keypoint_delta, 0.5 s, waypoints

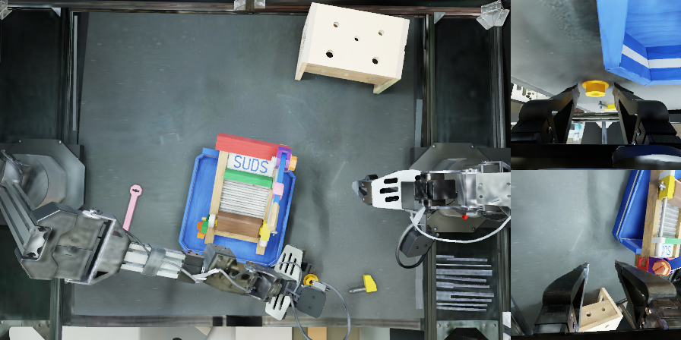R 226 701 5, -39 92 1, -92 -39 -7, 34. L 141 844 -216, 67 71 -23, 31 1 95, 41. Camera 859, 2 100 5, 100 -2 0

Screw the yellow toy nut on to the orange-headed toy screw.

R500500500496498500505502501 L501499500485501461510502539
